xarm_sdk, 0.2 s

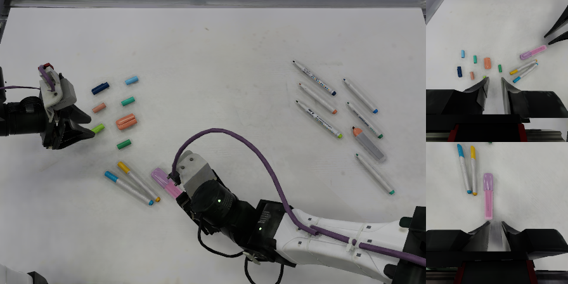R 209 28 38, 52 50 -69, 72 -70 4, 24. L 349 263 104, 32 -81 -49, -93 -37 1, 33. Camera 4 1 802, 41 1 -91, 1 -100 -1
right.set_servo_cartesian([208.5, 28.4, 38.1, 176.7, -46.1, 48.2])
right.set_gripper_position(223)
left.set_servo_cartesian([349.3, 262.5, 104.4, 178.9, -60.4, -67.4])
left.set_gripper_position(306)

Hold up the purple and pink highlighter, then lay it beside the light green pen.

right.set_servo_cartesian([211.5, 56.8, 61.0, 179.6, -51.8, 45.6])
right.set_gripper_position(228)
left.set_gripper_position(311)
